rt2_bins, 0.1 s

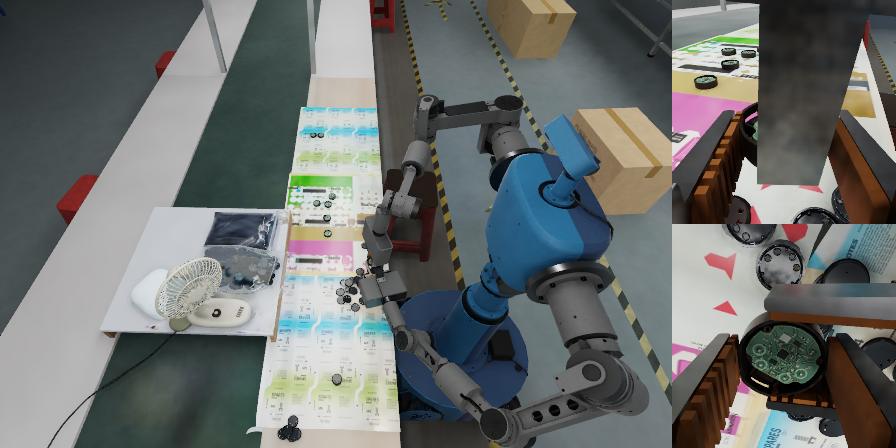R 399 -89 82, 7 2 -100, -31 95 0, 29. L 398 -81 69, 27 -96 -12, -96 -28 1, 29. Camera 498 597 1124, 2 -63 -78, -100 -3 0

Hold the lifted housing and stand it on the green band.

0 128 128 128 128 128 128 166 128 128 128 128 128 128 182
